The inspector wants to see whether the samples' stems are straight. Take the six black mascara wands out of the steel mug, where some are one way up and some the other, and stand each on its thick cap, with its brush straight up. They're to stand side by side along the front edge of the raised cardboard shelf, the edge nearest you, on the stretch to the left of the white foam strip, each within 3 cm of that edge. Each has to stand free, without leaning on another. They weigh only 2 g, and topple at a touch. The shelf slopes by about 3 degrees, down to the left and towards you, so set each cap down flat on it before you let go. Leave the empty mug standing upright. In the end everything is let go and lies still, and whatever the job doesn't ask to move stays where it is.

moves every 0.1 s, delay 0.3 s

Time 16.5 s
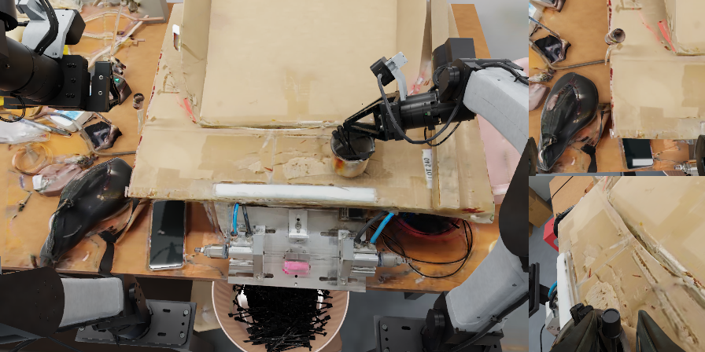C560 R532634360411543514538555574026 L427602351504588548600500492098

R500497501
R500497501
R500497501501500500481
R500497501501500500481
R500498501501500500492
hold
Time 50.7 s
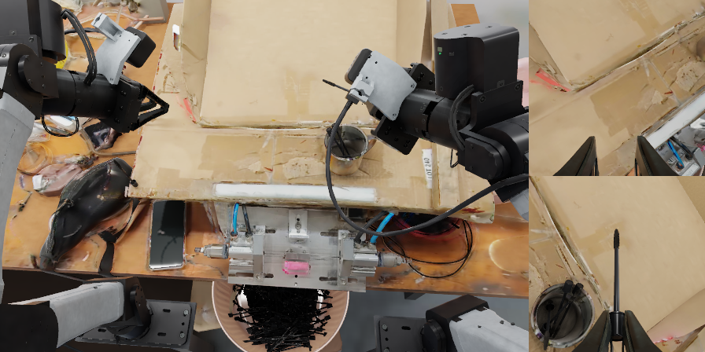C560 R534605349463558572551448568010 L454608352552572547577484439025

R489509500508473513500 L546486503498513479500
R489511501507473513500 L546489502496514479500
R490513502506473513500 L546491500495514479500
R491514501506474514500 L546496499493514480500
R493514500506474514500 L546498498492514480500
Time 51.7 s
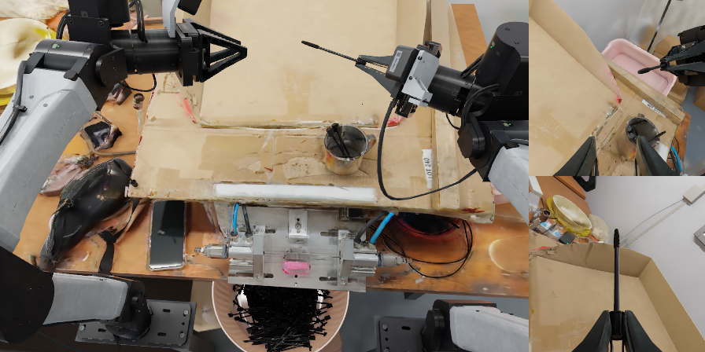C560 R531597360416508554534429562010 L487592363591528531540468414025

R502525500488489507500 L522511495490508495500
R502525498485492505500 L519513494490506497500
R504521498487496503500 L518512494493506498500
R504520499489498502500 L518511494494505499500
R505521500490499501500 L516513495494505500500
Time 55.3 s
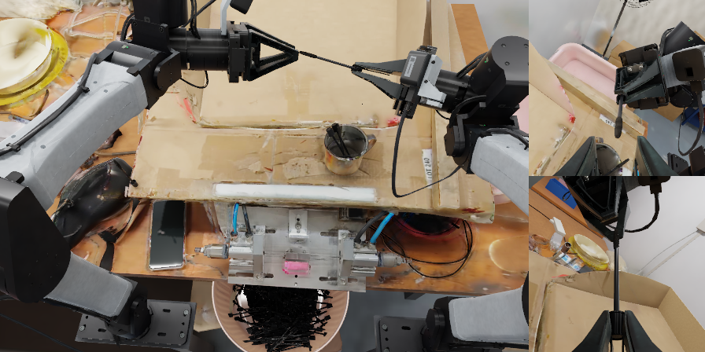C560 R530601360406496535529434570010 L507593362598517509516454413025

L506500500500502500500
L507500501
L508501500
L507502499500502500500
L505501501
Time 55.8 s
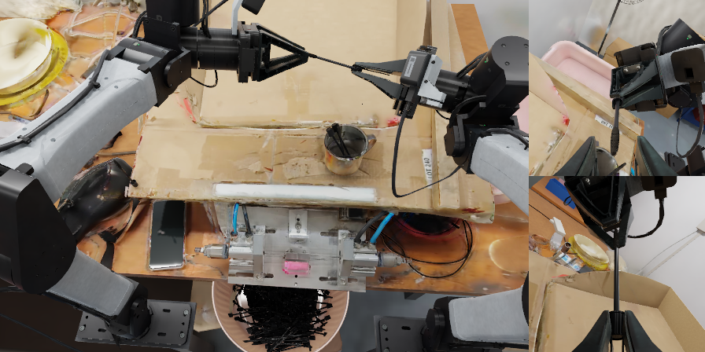C560 R530601360406496535529434570010 L511594362598517506513453412025

L503500501
hold
hold
hold
hold
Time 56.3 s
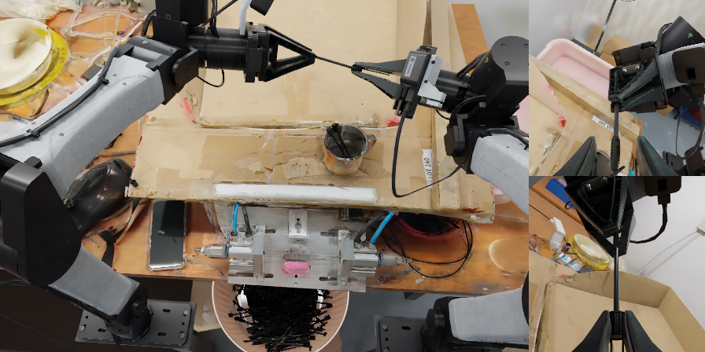C560 R530601360406496535529434570010 L513595362598517504511453413025

hold
hold
L500500500500500500474
L500500501500500500474
L500500500500500500493
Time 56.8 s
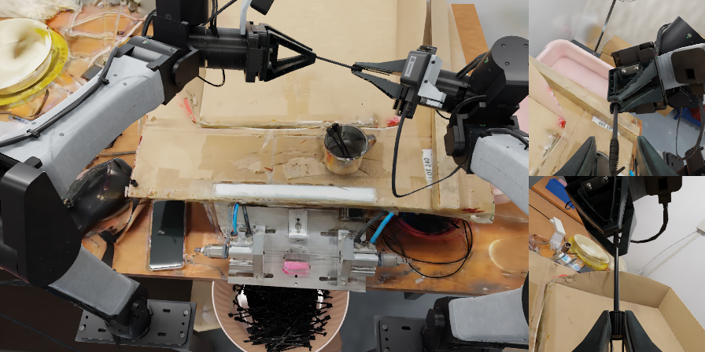C560 R530601360406496535529434570010 L513595361599517504511453412025

L500500500
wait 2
L499500501
hold
L500499500
hold
R500499500500500500514
R500499500500500500514
R500499500500500500509
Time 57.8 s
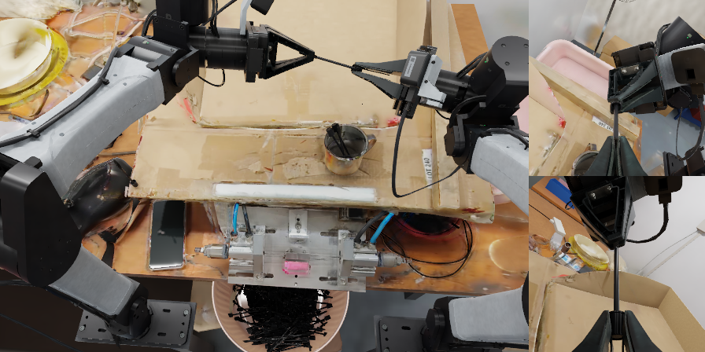C560 R530601360406496535528434570010 L513595362599517504511453412004

hold
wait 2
R514504496498501498500 L485504498499498504497
R527508492496502496500 L470506496498496508497
R529506490499502495500 L467501496501495508497
R520502492501505491500 L461499496505493509497
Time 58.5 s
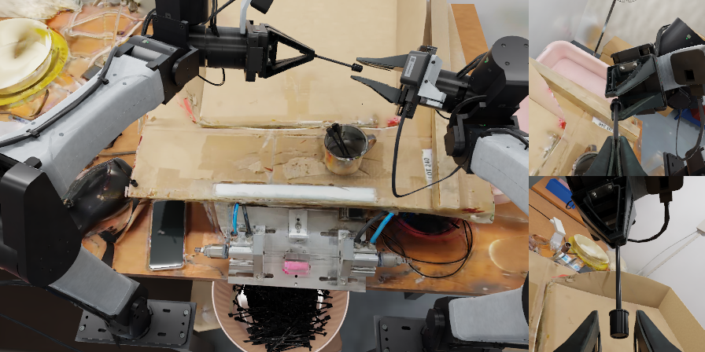C560 R531601360406497535529435571023 L513595361598518503512452413004

R505503491498503488500 L460498493508492512497
R500498493507502487500 L467496495509493510497
R501497498510504484500 L466499498510492512497
R501504498502506483500 L462505496507491515497
R501504501503505486500 L467505498507492513497
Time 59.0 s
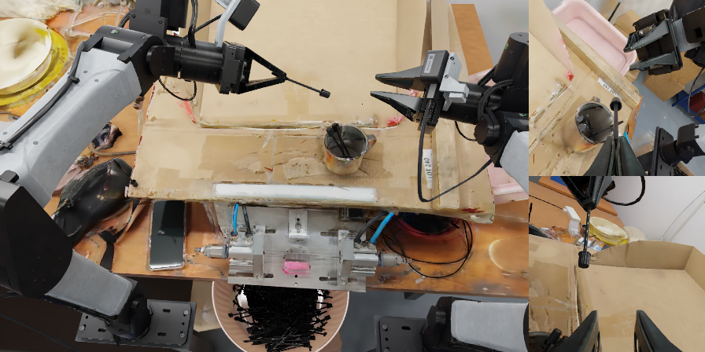C560 R538607357408509538530455584024 L503601358595532504523443422004

R500504502502505485500 L465504499509491514497
R498508498495505485500 L461507496506490517497
R497506498496504487500 L467506497506492514497
R499505499496504486500 L465506499507492515497
R498508497492505485500 L461510496504491517497
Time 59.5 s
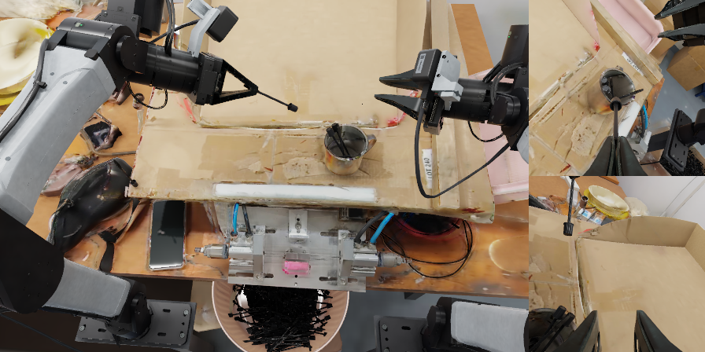C560 R540608355414527544528454584024 L490605354586550512541448425004

R498507499495504488500 L467507497504492514497
R499509500494505487500 L465507497504492516497
R500512496489506486500 L460510494502490518497
R499508497491504489500 L466508496503492515497
R500509500490505489500 L463509495503491516497
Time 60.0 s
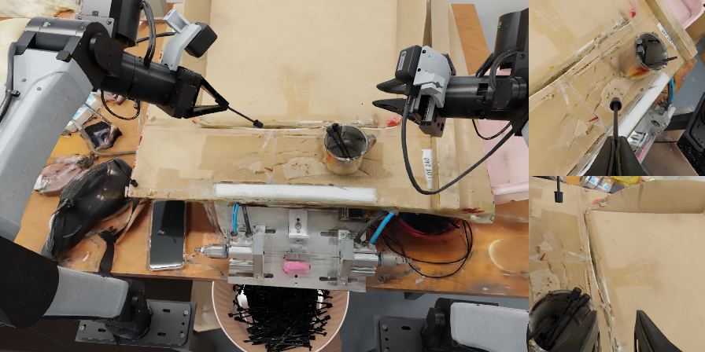C560 R540610354423546545527460588024 L479610351574565518556455431004

R500513499486507488500 L459513492501490518497
R499513500488505491500 L465511494501492516497
R500514500488507489500 L463514492500492517497
R500516498485508488500 L458518490498491519497
R499513499488506490500 L463515491499492516497
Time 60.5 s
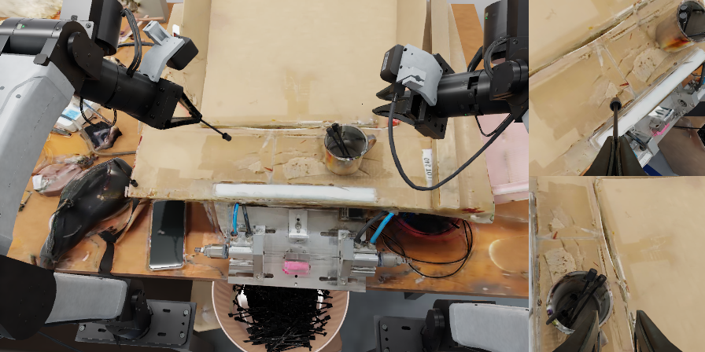C560 R539611351434562542527468591024 L467614349558578523571465438004

R501514501487507489500 L461518489498491517497
R501516498485508488500 L457522486496490519497
R499514499488506490500 L463521487496492516497
R500514500488507490500 L461521487496492517497
R500513499487507490500 L461521486496492517497
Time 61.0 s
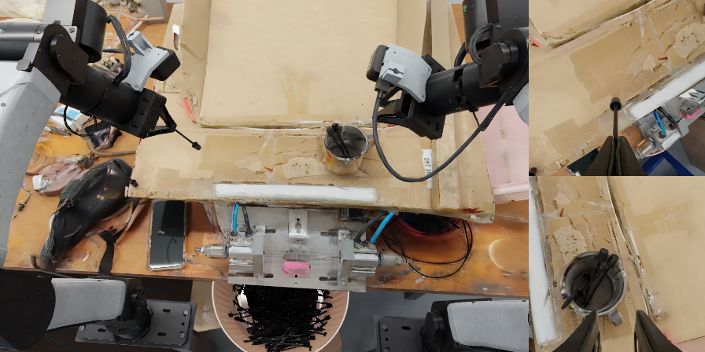C560 R540614349447577535531479593024 L456617347541587526581478446004

R499513499488507490500 L461521485495492517497
R500512499489506491500 L468522487496494513497
R500511499491505492500 L475523489497495510497
R499510500492504494500 L480522491498497507497
R498510499493503495500 L484519493499498506497
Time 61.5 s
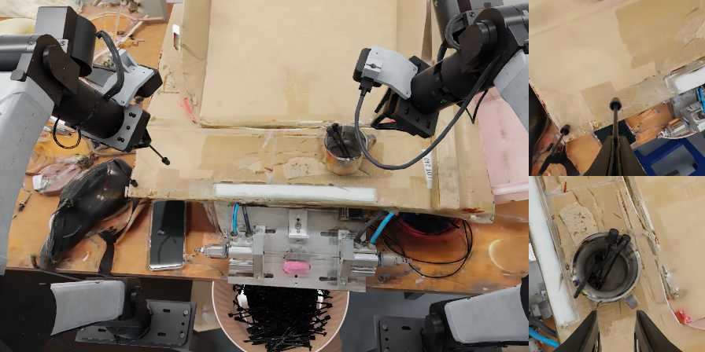C560 R540617348459588526536489593024 L444623344523594525589491455004

R498509499494502496500 L486516493499498505497
R497508499495502496500 L487515493499498505497
R497508499495501496500 L488514493499498504497
R497509499494501497500 L488514493499498504497
R497509499494501497500 L488514493499498504497
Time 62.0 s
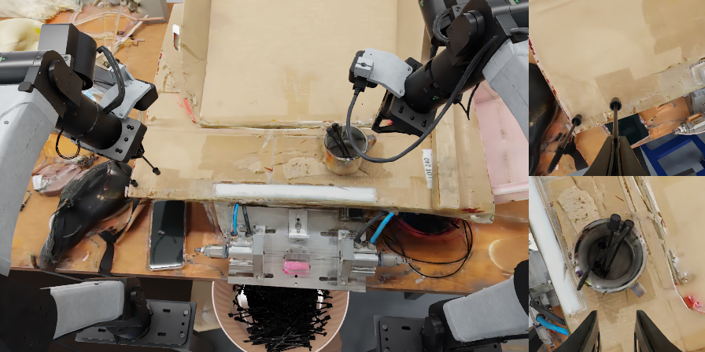C560 R541618347467592522540493591024 L440629343517596524590495457004

R496508500495501497500 L489512492499499504497
R496507500497500498500 L490509492499499503497
R496506500 L491507493499499503497
R497507500 L491506494499499503497
R496507500 L492506494499499503497
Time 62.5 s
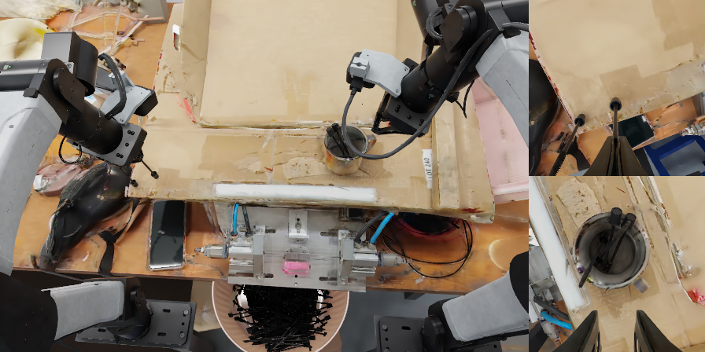C560 R541619347470594519542495591024 L438632343515596524591496458004

R496507500 L492506494499499503497
R496507500497499499500 L492506494499498503497
R496507500497499499500 L492506494499499503497
R496507500 L492506494499499502497
R496506500 L492506494
R496506500 L493506494
R497505499 L493506493
R497504499 L493506493
R497504499 L494506494
R497504499 L494506493
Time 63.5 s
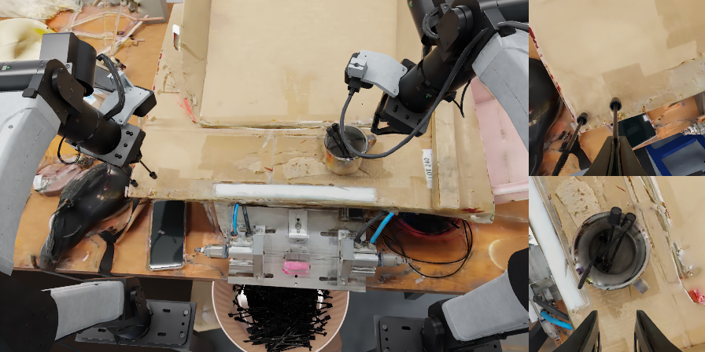C560 R540620347471594518542495591024 L438632343515596524591497458004

R498504499 L494506493
R497504499 L494506493
R498504499 L494506493
R498504499 L494506493
R499504499 L494505495
R499504499 L495503497
R499503499 L497502499
R499504499 L498501499
R499504500 L498501499
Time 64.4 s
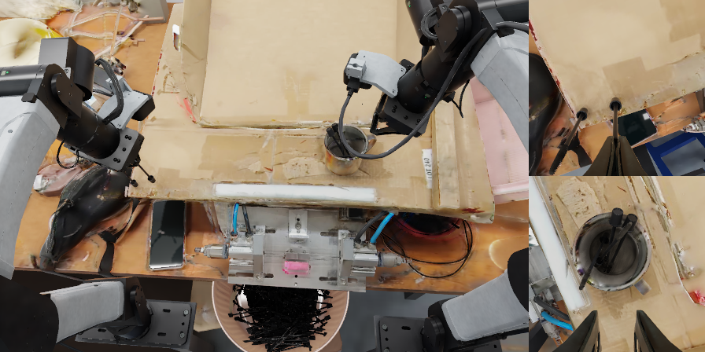C560 R540620347471594518542495591024 L437633341514596523591497458004

R499503500 L498501499
R499503500 L498501499
R499503500 L498501499
R499503500 L498501499
R499503500
R499503500
R499503500
R499503500
R499502499
R499501499
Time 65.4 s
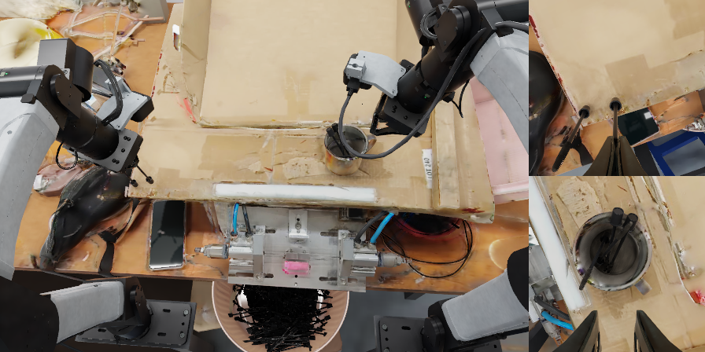C560 R540620347471594518542496591024 L436634341513596523591498459004

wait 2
L499503501499500501497
L497505502497500502497
L496506502496500503497
L497507502497500502497
L499508502
L500507501
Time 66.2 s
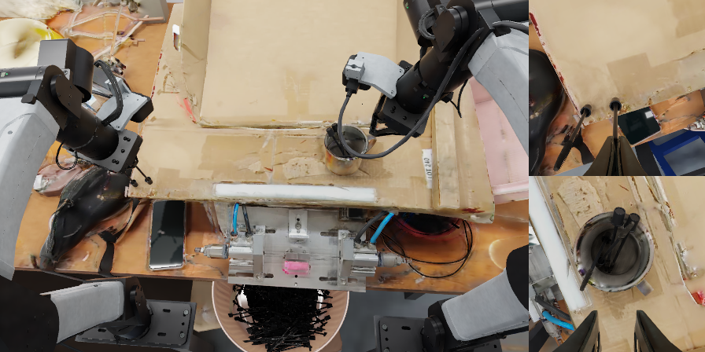C560 R540620347471594517541496591024 L436634341512597523591498459004

L500506501
L500504501
L500503501
L501503501
L501503501
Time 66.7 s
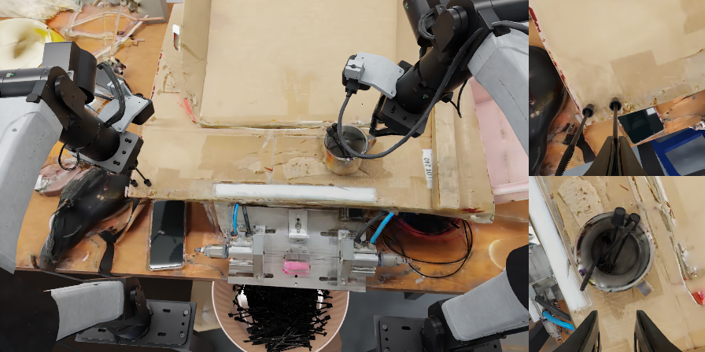C560 R540621347471594517541496591024 L435636341511597521591499459004

L500503501
L501503501
L501502501
L501502501
L501502501
L501502501
L501502501
L501502501
L500502501
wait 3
L501500501500500500520
L501500501500500500520
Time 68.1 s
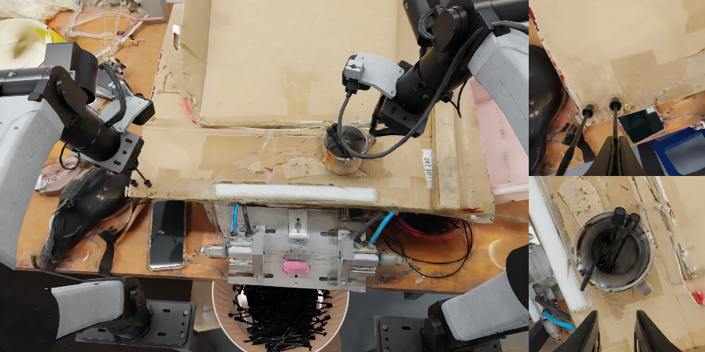C560 R540621347471594517541496591024 L435636341511597521591499459004

L500500500500500500514
hold
hold
hold
R499504499506500507500 L500497501
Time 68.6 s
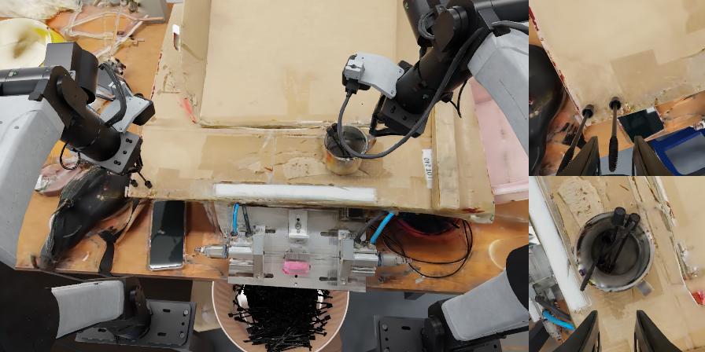C560 R540621347471594517541496591024 L435637341511597520591499459022

R498507497511500513500 L500495501502500500500
R498509489513499518500 L500490502504500500500
R499504486515499521500 L500484502506500500500
R497504486516497522500 L499476503509500500500
R495506485515496522500 L499468504512500500500
R494507485515496522500 L499463502514500501500
R494507485515496522500 L499462500515500501500
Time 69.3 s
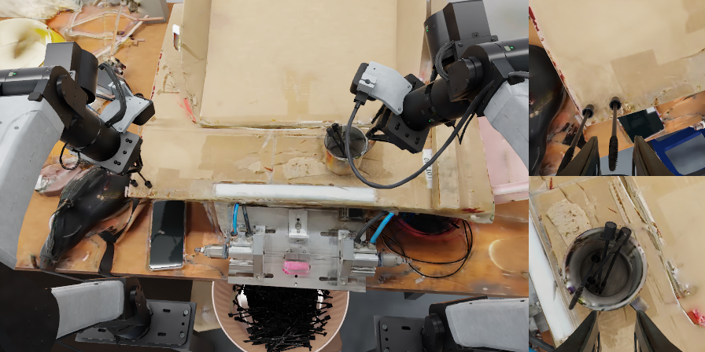C560 R539624348457584534544486589024 L435636341511597521591499459023

R494506484513496521500 L499460498515500500500
R495505485510496519500 L498460498515500500500
R495504486507496516500 L498463498514500500500
R496503488505497513500 L499470498511501500500
R496504488508498515500 L501479498507501500500
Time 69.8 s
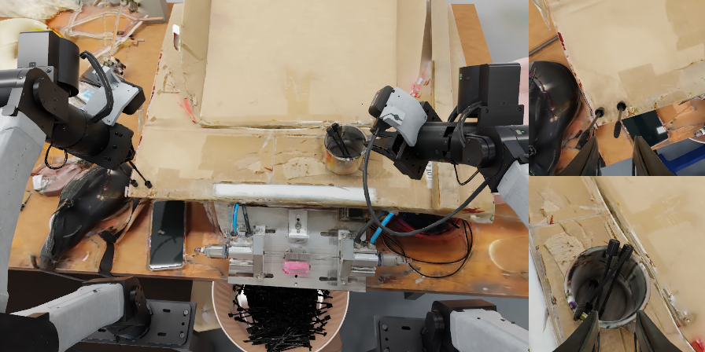C560 R539627346438560551547476585024 L435625342510593536591506459023

R498506488511498518500 L501485499505501500500
R498510485510498520500 L501488499504501499500
R497511484507497520500 L501488499504501499500
R497510484504497518500 L501488499504501499500
R498511484502497517500 L502488499504501499500
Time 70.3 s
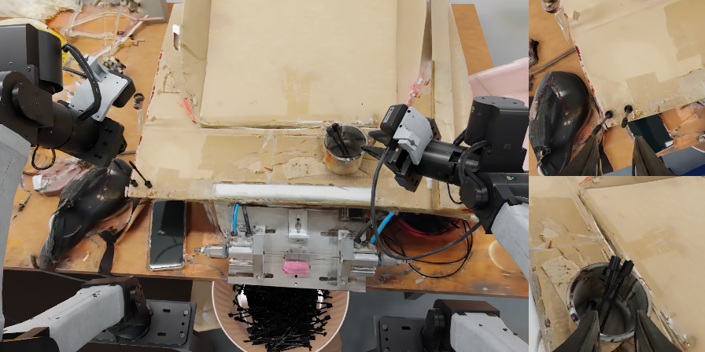C560 R538628345429537559550468581024 L434619341509590543591510460023

R498512485503498517500 L502488499504501499500
R499515486501498516500 L502490499503500499500
R500518488494498512500 L502492500
R502516492490499508500 L502492500
R502509494494500505500 L502493500
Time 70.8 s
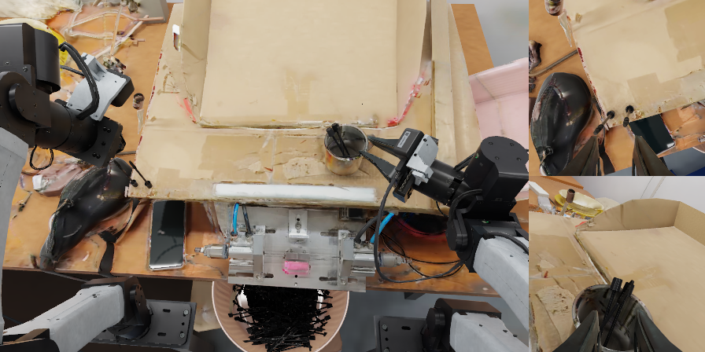C560 R536628343422509562554461574024 L434618341509589545591511460023

R503506495496501503500 L502493500
R503508495497501502500 L502493500
R503507495 L502493500
R503507495 L502493500
R503507495 L502493500
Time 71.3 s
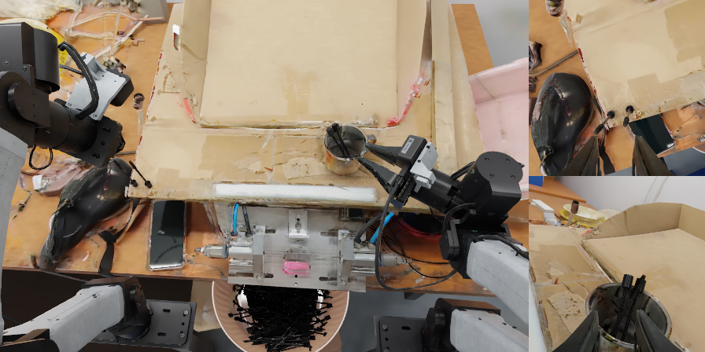C560 R536630341420505560556469577024 L434618341509589545591511460023

R503507495 L502495500
R503507495 L502497499
R503506495 L502498499
R503506495 L502498499
R502504496 L501498500
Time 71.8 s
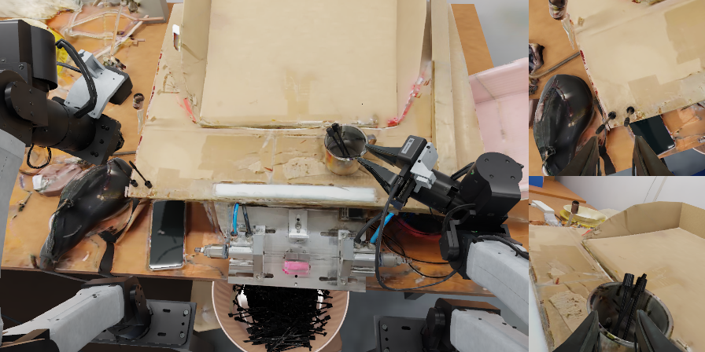C560 R536631341420505560556470577024 L434617341509589546591512460023

R502503497
R502503497
R502503497
R502503497
R502503497
R502503497
R502503497
R502503497
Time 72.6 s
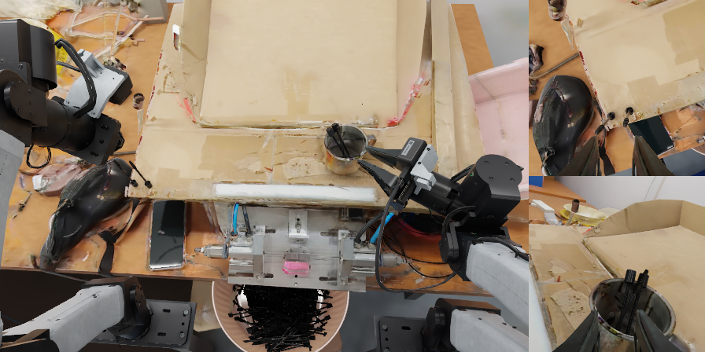C560 R536631341420506560557471577024 L434616341509588546591511460023

R502502498
hold
hold
hold
hold
R496492504501498500500
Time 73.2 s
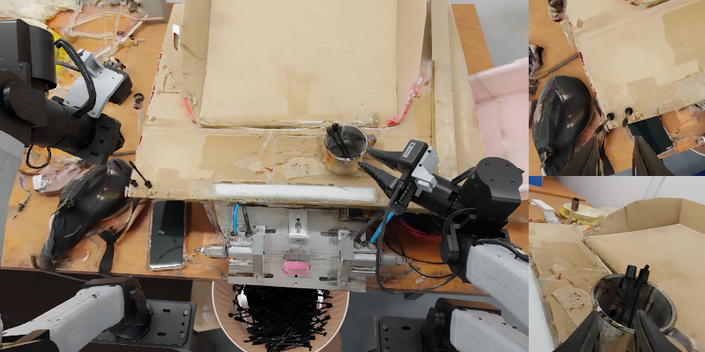C560 R537632340421506561557472577024 L434616341509588546591511460023

R492485508503496500500
R489487510502495500500
R488489511501494500500
R489492508500495500500
R490493506501496500500
R490495505500496500500
R491496506500496500500
R493496505500497500500
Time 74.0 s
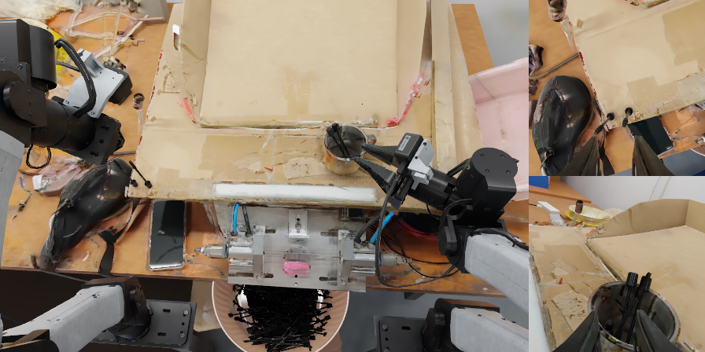C560 R535632342418506558554473580024 L434616341509588546591511460023

R493497504
R494495504
R495495504
R495494504
R495494503
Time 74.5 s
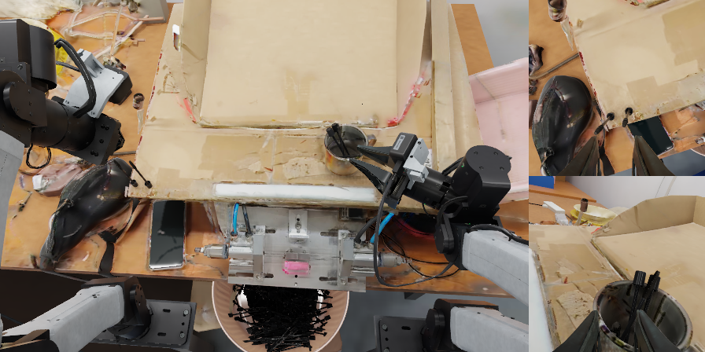C560 R533633342417507556552475581024 L434616341509588546591511460023

R496494504
R496494504
R496494504
R496494504
R496494504
R496494504
R496494504
R496494504
R497493504
R498494503
R499497502
R499498501
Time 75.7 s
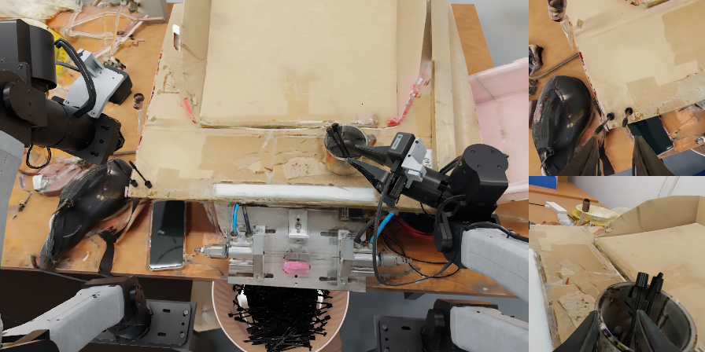C560 R532633343416507555551475582024 L434616341509588546591511460023

R499498501
R499498501
R500498501
R500498501
R500498501
R500498501
R500498501
R500498501
R500498501
R500498501500500500476
R500499501500500500476
R500500501500500500494
hold
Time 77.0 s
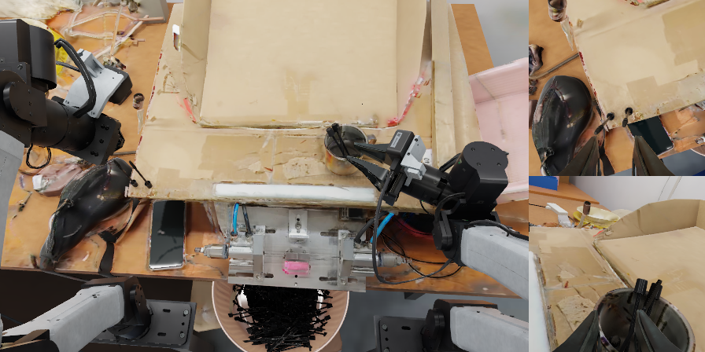C560 R532632343416507554551474582015 L434616341509588546591511460023

hold
hold
hold
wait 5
R501497499
R501495498
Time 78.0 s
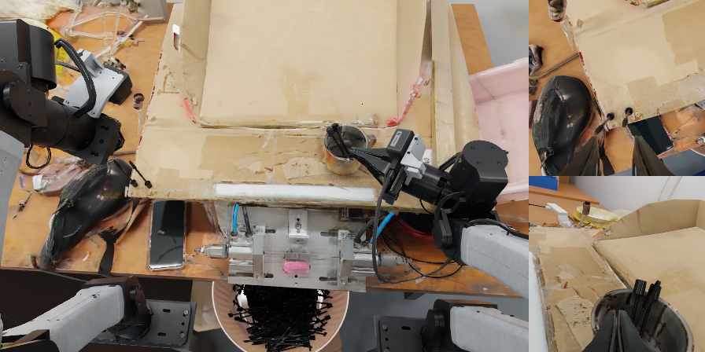C560 R532632343416507554551474582003 L434616341509588546591511460023

R501492496501501501498
R502489495
R503488494502501501498
R504488493
R505484491503502502498
R506479489505501502498
R508476488505502502498
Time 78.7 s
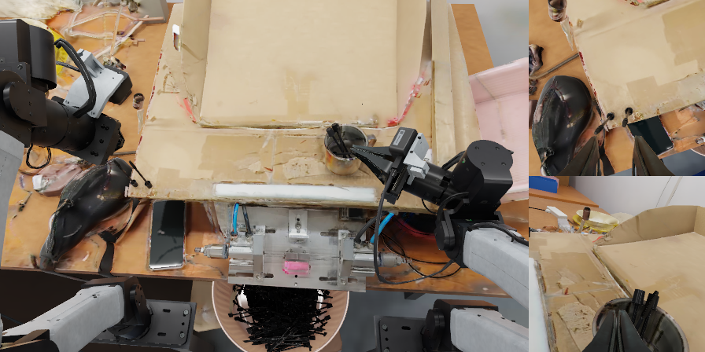C560 R532629342416506554551474582003 L434616341509588546591511460023

R509475486504502503498
R509466484506501503498
R510460482508501504498
R507470487506500503498
R504486493
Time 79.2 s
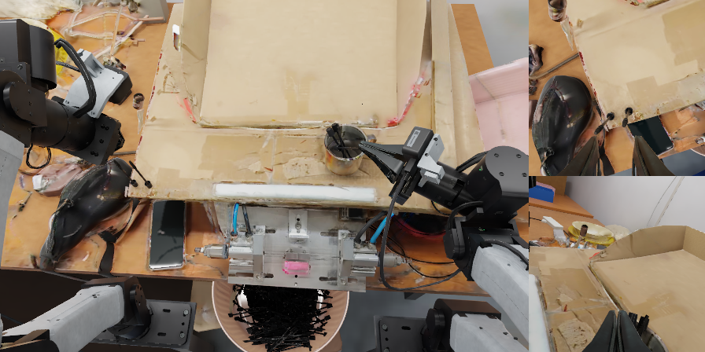C560 R533619338417499556553468579003 L434616341509588546591511460023

R503498498
R504500500
R504500500
R504500500
R504500500
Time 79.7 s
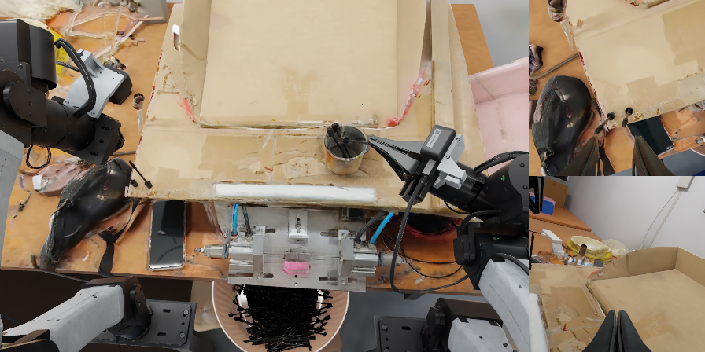C560 R534610334416493555553465577003 L434616341509588546591511460023

R504500500
R504500500
R504500500
R502500500
hold
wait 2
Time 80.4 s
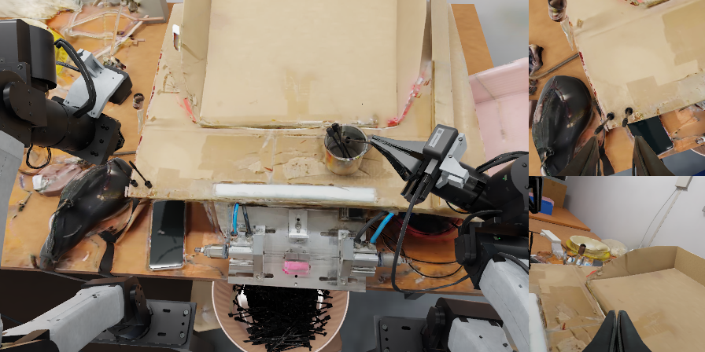C560 R535610334417493555554465577003 L434616341509588546591511460023

R487497506496499498498 L500501497500497497500
R474495513493497497498 L500501495499493494500
R465488518496496495498 L500502493499489492500
R474490518499499495498 L501504494498490492500
R474495518498501494498 L501506494498489491500
R469497518497500493498 L500509493496488490500
R462497520496499493498 L501511491496487489500
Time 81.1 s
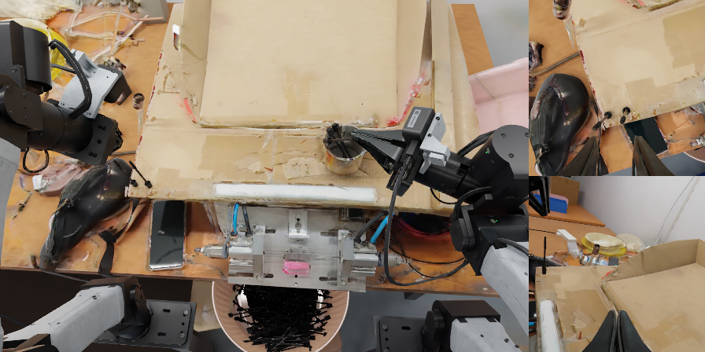C560 R527609337413500550548474584003 L434615340510587548594508466023

R472498518498500494498 L501511493495490491500
R471500516498500493498 L501511493495489490500
R466502515496499493498 L501511493495488489500
R459502515496497492498 L501512492496487488500
R469502512497499493498 L502511492496490490500
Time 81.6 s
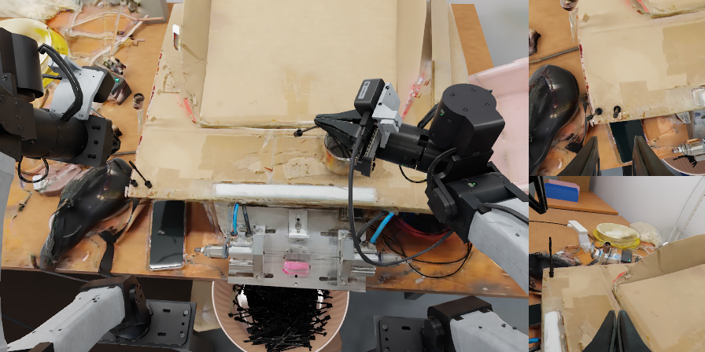C560 R515607342411510545542479588003 L434614338512586550597500477023

R469503510498499493498 L502511493496490490500
R464504509498498492498 L502511493495489490500
R457506509496496491498 L501512492495487489500
R467507508498497493498 L501512493495489490500
R467507506499497493498 L501512493495489490500
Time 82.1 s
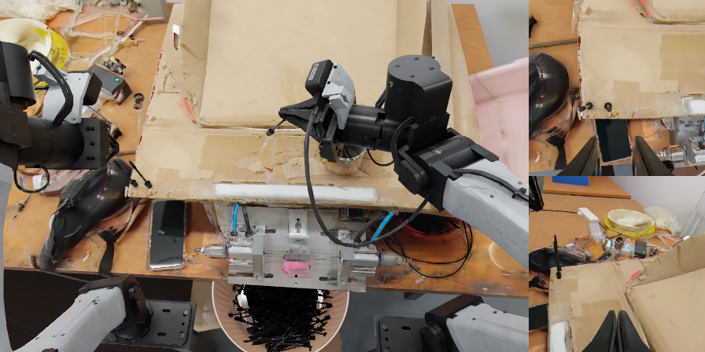C560 R500607346410522539536484592003 L434615336514585551599488492023

R463508503498497492498 L502512493495488489500
R455509502497495491498 L502512492495487488500
R465509503498497492498 L502511494496490490500
R466510502499497492498 L502511494496490490500
R462511499498496491498 L502512494495489489500
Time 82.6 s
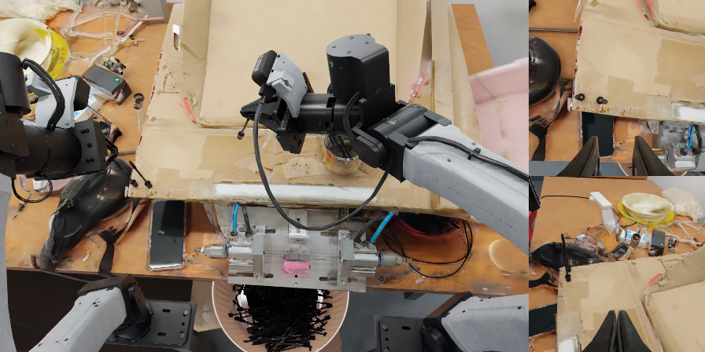C560 R487609348411532533531488595003 L433615334516584552598479504023

R455512497498494491498 L501512493495487488500
R465511498499496492498 L501511494495489490500
R466513496499496492498 L502511494495489490500
R463513494499495491498 L502511494495489489500
R455515491499493490498 L501512492495487488500
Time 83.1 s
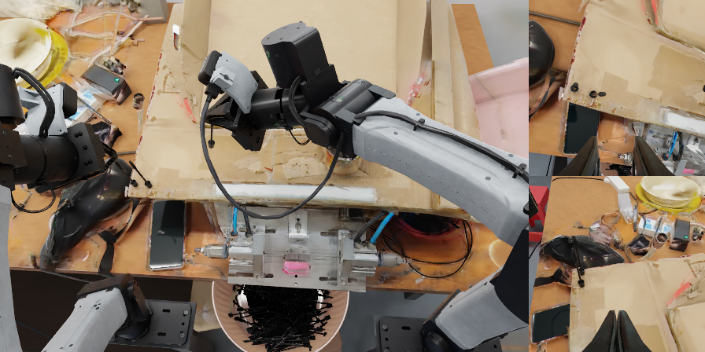C560 R470613348414544524523493597003 L433616332518583553593468519023

R465515492500495492498 L501512494496490490500
R466516492500495492498 L502511494496490490500
R465517490500494491498 L502511494495489489500
R457519487499493491498 L502511493495488488500
R466519488500494492498 L502512495495490489500
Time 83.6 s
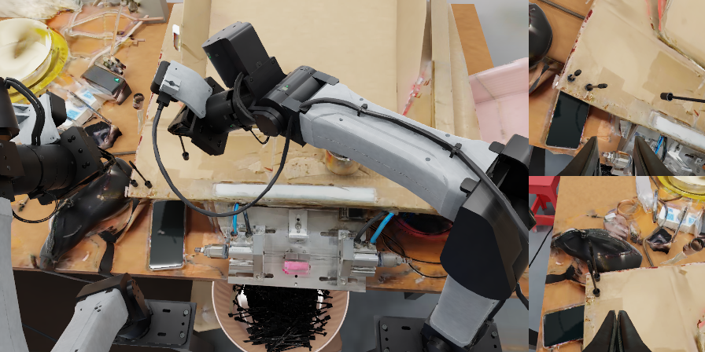C560 R457616346417553516517496598003 L433616330518581555586460531023

R473528491501495494498 L502511494495489489500
R478532494502496495498 L502511494495488488500
R479535494501496495498 L501511494496488488500
R482530494501496496498 L501511495496490490500
R487518495502497497498 L502512493496488488500
